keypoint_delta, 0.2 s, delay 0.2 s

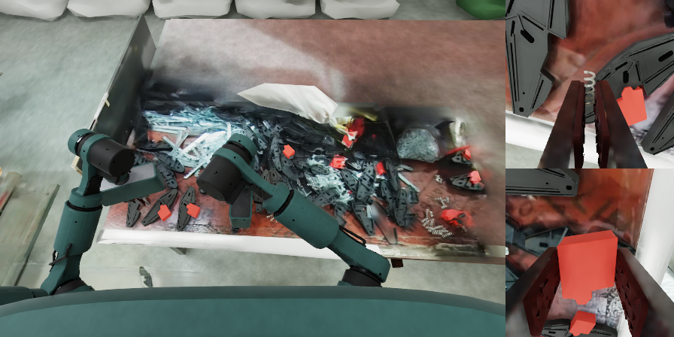R -26 601 232, -3 100 2, -3 2 -100, 29. L -301 630 258, 0 100 1, 95 0 31, 4. Base. Head 0 60. Camera 684, 0 87 50, 100 0 0

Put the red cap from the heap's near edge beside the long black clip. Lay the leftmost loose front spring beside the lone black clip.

R469505493499500479501499513 L460500504497500498505500502 B500500498
